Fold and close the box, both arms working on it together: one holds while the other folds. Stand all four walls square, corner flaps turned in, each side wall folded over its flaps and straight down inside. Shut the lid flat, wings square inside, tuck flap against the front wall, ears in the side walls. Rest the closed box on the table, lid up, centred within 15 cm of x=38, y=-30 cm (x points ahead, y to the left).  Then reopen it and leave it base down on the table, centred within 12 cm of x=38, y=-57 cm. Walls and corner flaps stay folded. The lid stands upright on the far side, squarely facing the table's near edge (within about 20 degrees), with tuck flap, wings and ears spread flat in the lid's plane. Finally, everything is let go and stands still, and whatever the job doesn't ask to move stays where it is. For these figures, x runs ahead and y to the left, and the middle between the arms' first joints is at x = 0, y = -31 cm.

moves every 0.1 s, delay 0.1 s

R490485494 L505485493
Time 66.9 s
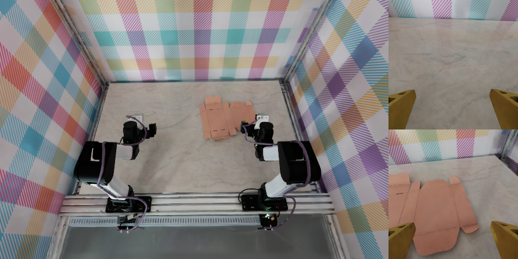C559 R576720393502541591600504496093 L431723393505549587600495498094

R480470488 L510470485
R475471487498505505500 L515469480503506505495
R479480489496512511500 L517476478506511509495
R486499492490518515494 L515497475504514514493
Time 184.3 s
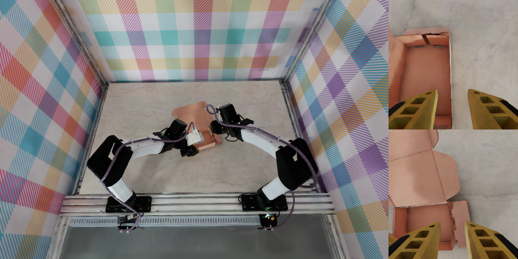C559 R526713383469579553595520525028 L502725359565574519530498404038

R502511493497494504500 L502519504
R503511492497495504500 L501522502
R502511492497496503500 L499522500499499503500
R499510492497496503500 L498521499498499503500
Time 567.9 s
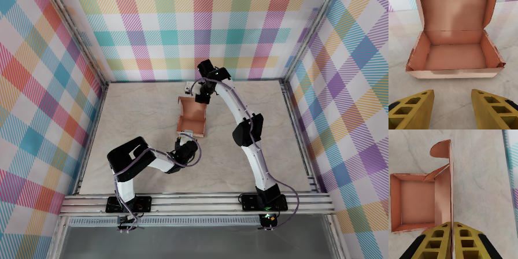C559 R502699413462589524513480597001 L490730374513549586599501484046

L492503500
L494502500
L498499500
L500498500
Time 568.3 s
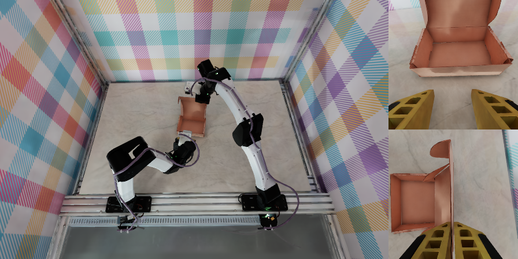C559 R502699413462589524513480597001 L488731374513550586599502484046

L500498500
L500498500
L500497501
L500498501
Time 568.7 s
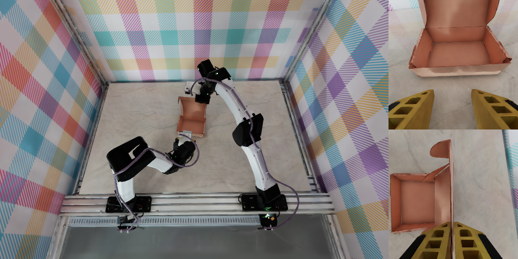C559 R502699413462589524513480597001 L488731374514549586599502483046

L500498501
L500498500
L500498500
L500498500
L500498500
L500498500
L500498500
L500498500
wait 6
L502502505
L505502509500498500500
L507503513
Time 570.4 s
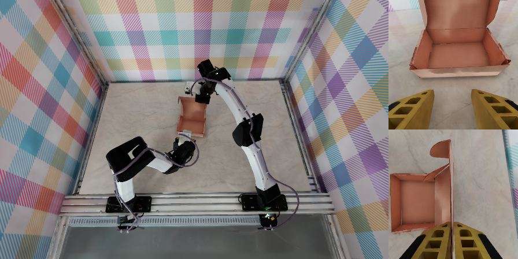C559 R502699413462589524513479597001 L488731374513549586599502484046

L510504516
L508508514
L505512511498498502500
L504512509498499502500
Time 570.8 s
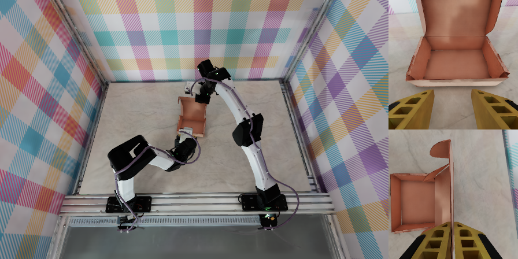C559 R502699413462589524513479597001 L490729378513547587599500485046

L504511509498499502500
L503512509498500503500
L503512508498500503500
L504512508498500502500
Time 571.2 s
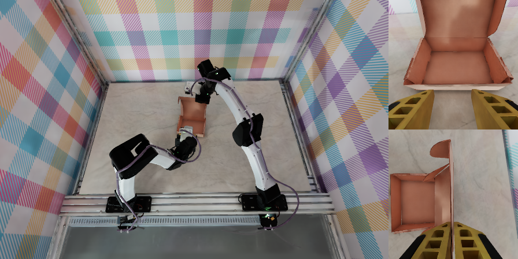C559 R502699413462589524513479597001 L490729379512547587599500486046

L505512508498501502500
L505511508498501502500
L505511506498501502500
L505510505498502502500
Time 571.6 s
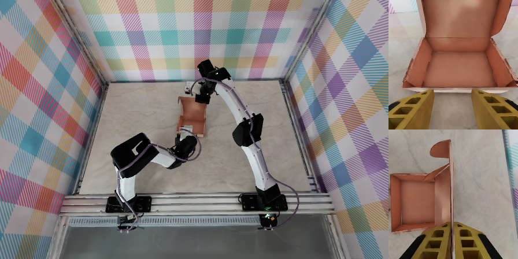C559 R502699413462589524513479597001 L490730381511547587599500487046

L506510504498502502500
L505510504498502503500
L505510503498501503500
L504509502
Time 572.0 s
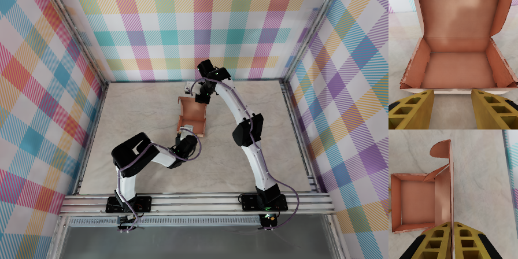C559 R502699413462589524513479597001 L491731382512548587599500486046

L501506501
L500504500
hold
hold
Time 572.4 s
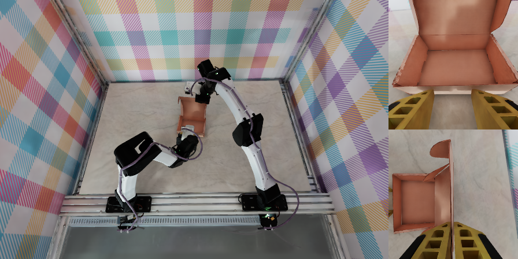C559 R502699413462589524513479597001 L491732382512549586599502486046

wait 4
L498499495
L496498489
L489490489496500500494
L483483489492499501494
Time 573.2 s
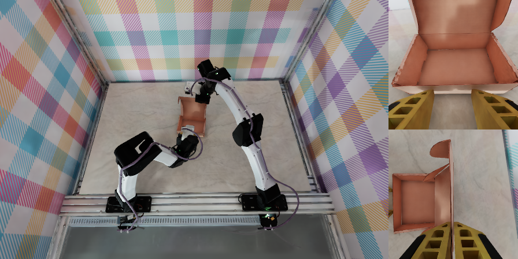C559 R502699413462589524513479597001 L491733381511551586599503486044

L478475489490499500491
L476471491488499499494
L474480501486499500494
L474489511485500501500
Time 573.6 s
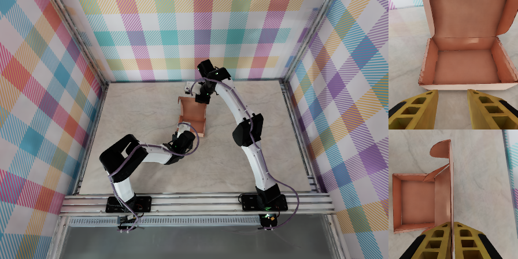C559 R502699413462589524513479597001 L485726381510557581599503486035

L475492517485501501500
L478493515486502501500
L486492509489504500500
L496493508493504500500
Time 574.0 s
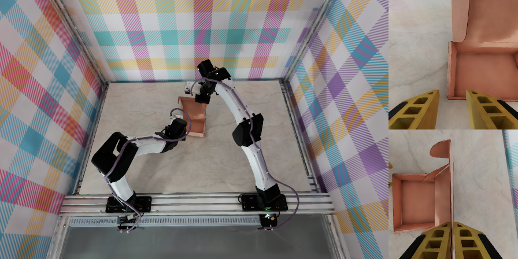C559 R502699413462589524513479597001 L476725388506568573599502490033

L502496507495504500500
L505498508497503499500
L504501505497502500500
L501505504497502500500
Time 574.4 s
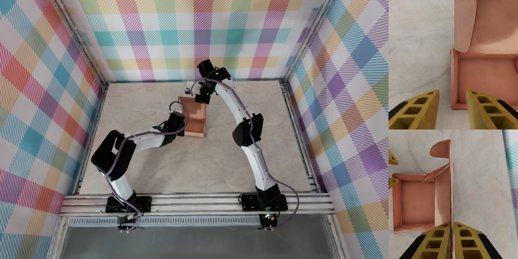C559 R502699413462589524513479597001 L476723391508571570599501488033

L501503504
L502501507
L503501508499501500500
L503501509
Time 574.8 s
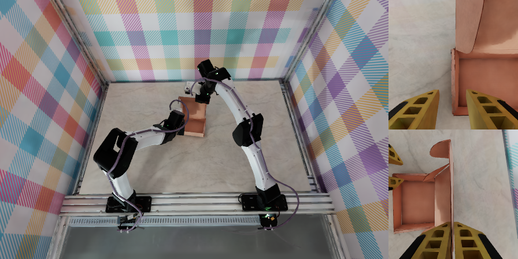C559 R502699413462589524513479597001 L476725393508573568599501487033

L503500506
L501500503
hold
hold
